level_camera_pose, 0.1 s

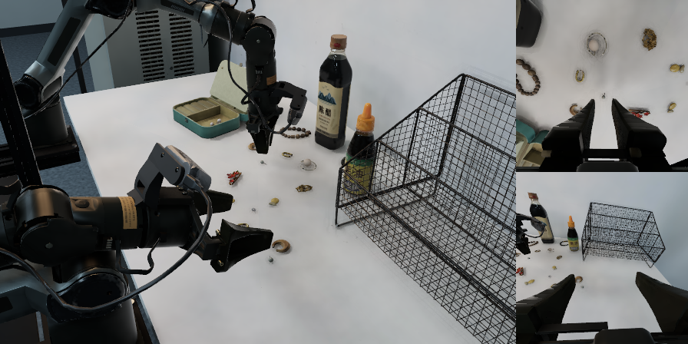R -21 357 459, 86 30 42, 47 -13 -87, 100. L 13 459 842, 3 100 0, -27 1 -96, 26. Camera 507, 0 53 85, 100 0 0
R495589365586530542547487413100 L503615461503600500473501404026

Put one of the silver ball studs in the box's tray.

L503616461502600499474500403027
